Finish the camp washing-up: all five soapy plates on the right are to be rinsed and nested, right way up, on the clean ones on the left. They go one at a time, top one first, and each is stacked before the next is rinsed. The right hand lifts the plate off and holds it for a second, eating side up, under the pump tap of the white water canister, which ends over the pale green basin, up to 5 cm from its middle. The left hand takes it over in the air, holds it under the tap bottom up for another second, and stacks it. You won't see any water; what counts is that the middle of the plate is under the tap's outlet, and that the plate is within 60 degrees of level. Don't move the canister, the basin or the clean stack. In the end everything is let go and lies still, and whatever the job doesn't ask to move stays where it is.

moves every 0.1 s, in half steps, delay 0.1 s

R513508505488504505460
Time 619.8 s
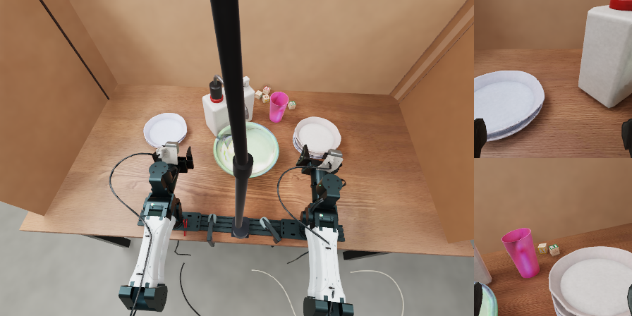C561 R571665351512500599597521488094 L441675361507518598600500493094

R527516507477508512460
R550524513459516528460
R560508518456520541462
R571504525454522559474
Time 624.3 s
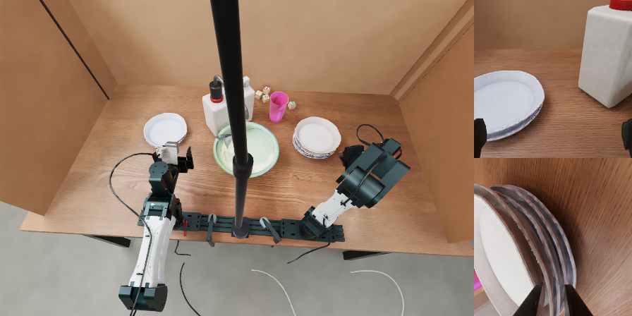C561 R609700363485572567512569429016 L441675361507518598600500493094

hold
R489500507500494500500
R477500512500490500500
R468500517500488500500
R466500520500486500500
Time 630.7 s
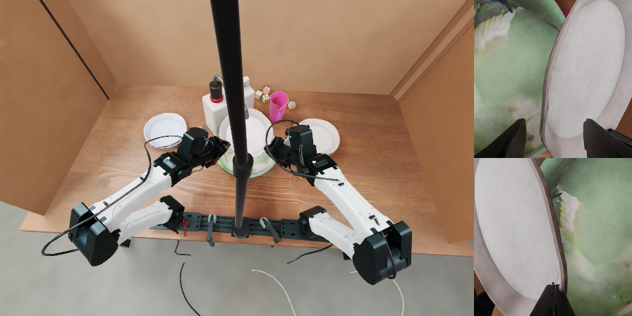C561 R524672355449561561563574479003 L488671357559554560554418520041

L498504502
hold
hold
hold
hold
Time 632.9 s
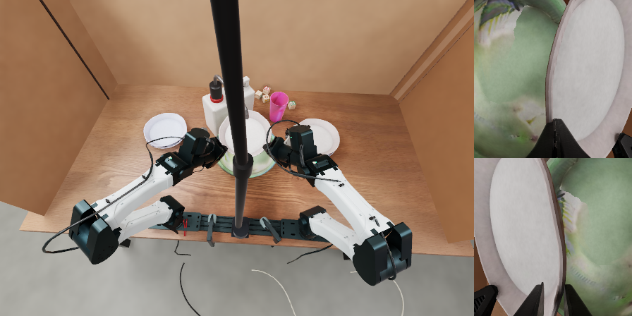C561 R524671355448560561563575480015 L487674357558556559555419523003

R507496491500500498514 L500494502
R514486482500500498514 L500494502
R535472472498504498507 L501500506517510506499
R553456470500506498500 L499506510531520513499
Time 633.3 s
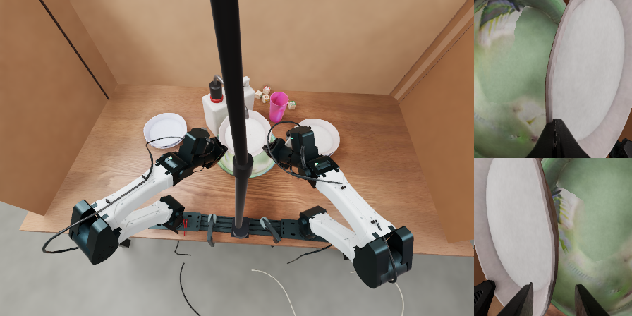C561 R526672352449562560563574477029 L488673358558555560554419521003

R583454484498518498500 L497524514551532527499
R602454498496526498500 L494540519564542540499
R616482512490534499486 L492548523576550557499
R619498522486538501486 L492556525583554568499
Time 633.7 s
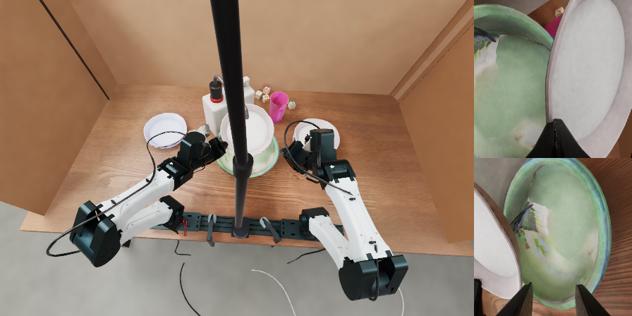C561 R542670348461568562559570460026 L488673363562540567562422490003

R619512528486536503493 L494552525588554576499
R620522530484536506500 L496552521591554581499
R618526530489532507500 L501536510593552583499
R620526530491530509500 L504518504599550580499
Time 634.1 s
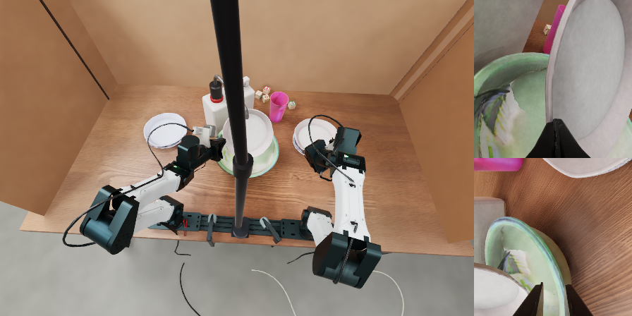C561 R564676351476575562542565437016 L487677370565529570575462446003

R622528536497524508500 L509496491602546576499
R622528538499522508500 L510486481604540574499
R622530538505518508500 L513470471606532572499
R622534536509514507500 L513460465608526570499
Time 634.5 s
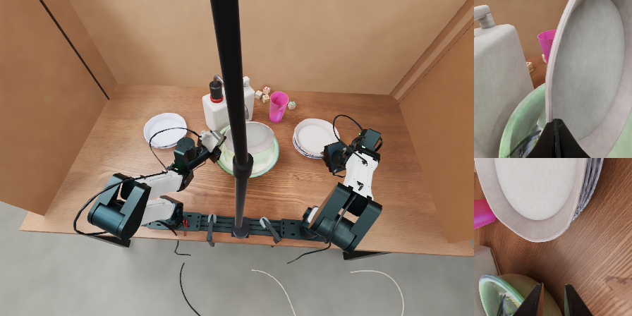C561 R585686355482578559523562425016 L488672369571513569565524428003

R614538535513510505500 L510452461609520567499
R604538536515506505500 L511440455611516565499
R578540534514502503500 L510446457603510560499
R558542532512500501500 L508452457594504557499
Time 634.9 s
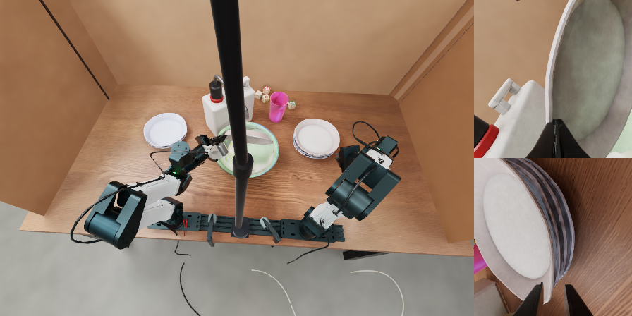C561 R603696359485576563513565425016 L489662364574498567544576453003

R531534527510498501500 L506466463575502549499
R516530518506498501500 L505476469563500542499
R507518509 L506494481539500528499
R500514502 L509508487520502518499
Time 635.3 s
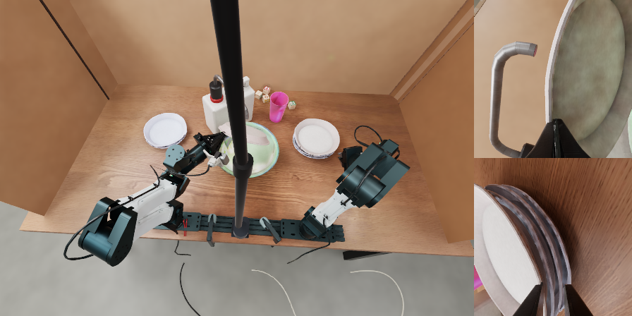C561 R609701363486573567514569429016 L489654359575487564525596489003

R498510500 L507514491507504511499
R498510500 L507514491501504508499
R498510500 L507514491498504504499
R498510500 L507512491498504502499
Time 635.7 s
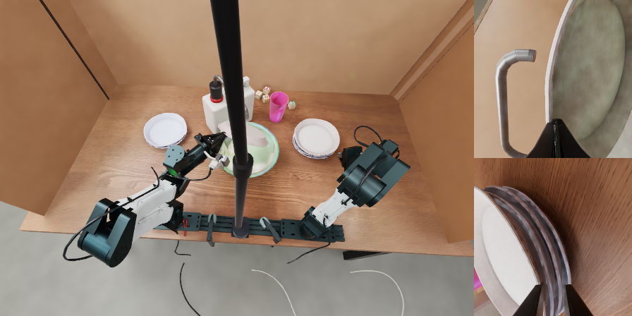C561 R609702364486573567514569429016 L490655359576487564520598495003

R498506500 L505510493
L504506496
L502502498
hold
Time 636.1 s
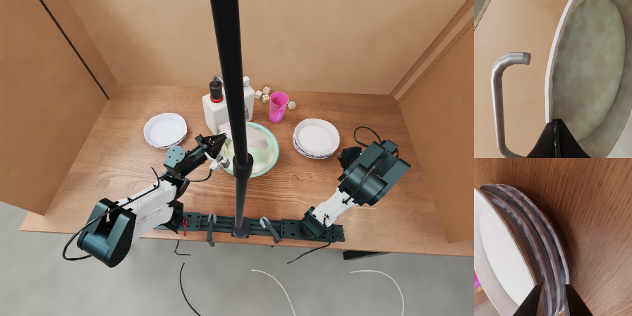C561 R609703364484572567513569429016 L490656358577489563519598495003

hold
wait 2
R490500505500496500500 L478492504496500496499
R479502512500492500500 L457482508493500493499
R468502517500488500500 L419468516486496485499
